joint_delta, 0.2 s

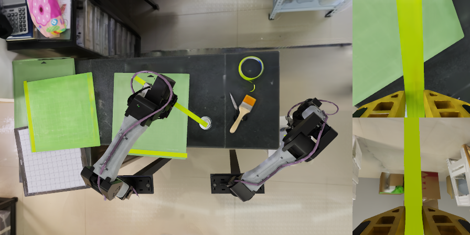R joints -48 158 86 -47 39 -50, 126 -524 -169, -71 -15 -68, 21 -98 0, 16. L joints -34 114 101 -68 1 -88, 344 -4 134, 12 -10 -99, 80 -57 16, 17. Camera 289 -211 1055, -1 20 -98, -6 -98 -20

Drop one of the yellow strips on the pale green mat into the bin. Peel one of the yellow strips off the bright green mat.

R498495500498495501497 L500490496503501500496
